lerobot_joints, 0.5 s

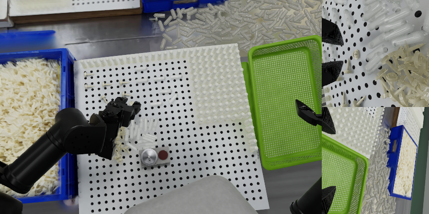R joints 4 -7 -47 -130 32 48 92, 375 -445 203, 76 30 -58, 36 -93 -1, 92. L joints -32 45 -50 -113 -91 -51 -50, 436 105 49, 48 -21 -85, 40 92 0, 29. Camera 188 20 998, 22 -2 -97, -9 -100 0
{"right_j1.pos": 3.9, "right_j2.pos": -6.8, "right_j3.pos": -46.7, "right_j4.pos": -129.7, "right_j5.pos": 31.6, "right_j6.pos": 47.9, "right_j7.pos": 92.1, "right_grip.pos": 100, "left_j1.pos": -31.7, "left_j2.pos": 45.0, "left_j3.pos": -50.1, "left_j4.pos": -112.8, "left_j5.pos": -90.6, "left_j6.pos": -50.9, "left_j7.pos": -50.3, "left_grip.pos": 31}

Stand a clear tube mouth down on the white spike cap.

{"right_j1.pos": 3.9, "right_j2.pos": -6.8, "right_j3.pos": -46.7, "right_j4.pos": -129.7, "right_j5.pos": 31.6, "right_j6.pos": 47.9, "right_j7.pos": 92.1, "right_grip.pos": 100, "left_j1.pos": -32.5, "left_j2.pos": 45.2, "left_j3.pos": -49.5, "left_j4.pos": -113.2, "left_j5.pos": -88.8, "left_j6.pos": -51.2, "left_j7.pos": -51.7, "left_grip.pos": 33}
